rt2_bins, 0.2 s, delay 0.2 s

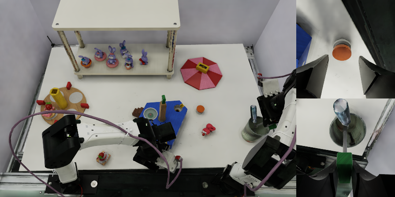R 193 -440 187, 21 1 -98, 27 -96 5, 20. L 103 11 47, -10 -16 -98, -87 49 1, 57. Camera -178 -6 942, 53 1 -85, 1 -100 -1

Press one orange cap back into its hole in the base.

0 126 131 117 130 131 129 231 128 128 128 128 128 128 81
